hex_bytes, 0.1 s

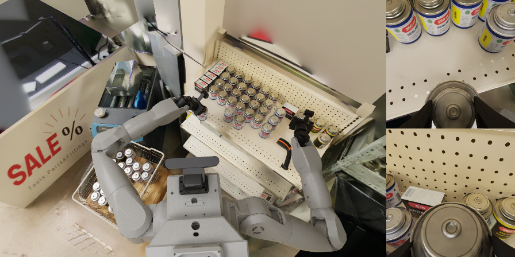R 588 1047 653, 39 41 82, 90 0 -43, 61. L 32 1078 763, 53 76 37, 56 2 -83, 43. Camera 1197, -2 87 50, 100 2 0

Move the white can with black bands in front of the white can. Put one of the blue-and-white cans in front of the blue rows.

79684284A7D97F3803C5B8A17C98758017F681DFFF
